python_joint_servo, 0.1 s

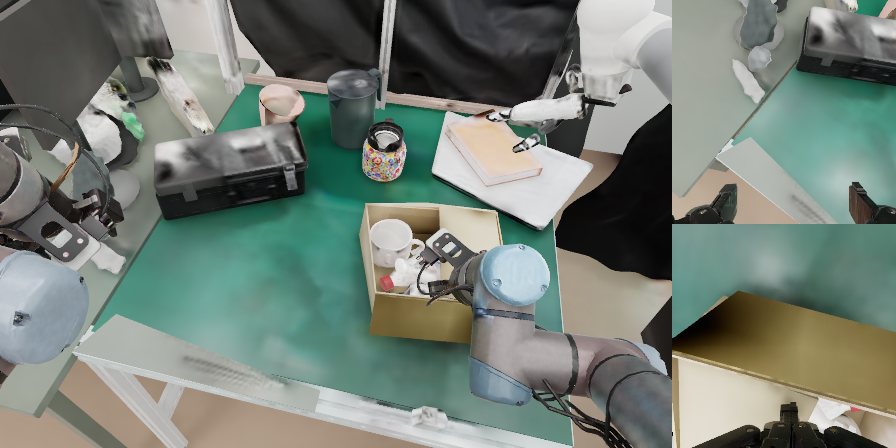R joints 81 -96 139 -162 -85 -15, 480 -220 150, 51 1 -86, -14 99 -7, 0. L joints 73 -117 112 -104 -81 142, 410 359 371, 35 5 -94, 37 -93 9, 87. Camera 0 -1 892, 65 0 -76, 0 -100 0
right.servo_j([1.421, -1.676, 2.422, -2.833, -1.491, -0.270])
right.gripper.move(0.000)
left.servo_j([1.271, -2.049, 1.961, -1.822, -1.420, 2.483])
left.gripper.move(0.087)

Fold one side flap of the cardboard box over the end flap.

right.servo_j([1.424, -1.730, 2.385, -2.742, -1.492, -0.268])
right.gripper.move(0.041)
left.gripper.move(0.088)
